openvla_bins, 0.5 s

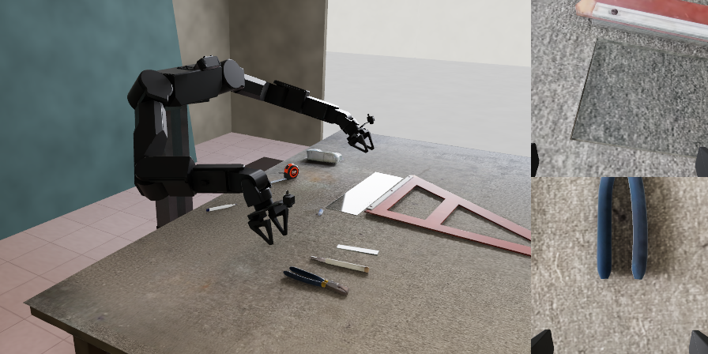R 33 169 1527, 39 92 5, -56 28 -78, 70. L 444 -122 2295, 61 78 -16, -46 18 -87, 86. Camera 791, 0 -94 -34

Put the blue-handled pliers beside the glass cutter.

done
